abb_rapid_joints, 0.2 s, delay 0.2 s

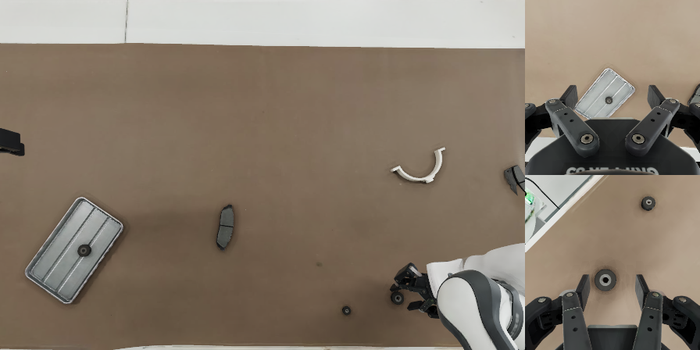R joints -26 -21 25 -159 30 115 -154, 273 -337 48, -33 33 -88, 74 68 -2, 55. L joints 3 -1 -2 -98 -1 98 -1, 561 456 321, 1 0 -100, 11 -99 0, 88. Camera 445 10 887, 14 -1 -99, 0 -100 1
T_ROB_R: MoveAbsJ [-25.5,-20.6,24.7,-159.2,30.3,115.5,-154.1], vmax, fine, tool0;
T_ROB_R: g_MoveTo 55.3;
T_ROB_L: MoveAbsJ [2.9,-0.6,-1.7,-97.6,-0.6,98.3,-1.4], vmax, fine, tool0;
T_ROB_L: g_MoveTo 87.8;

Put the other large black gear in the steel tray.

T_ROB_R: MoveAbsJ [-24.7,-21.3,24.7,-161.6,30.6,117.8,-155.9], vmax, fine, tool0;
T_ROB_R: g_MoveTo 56.2;
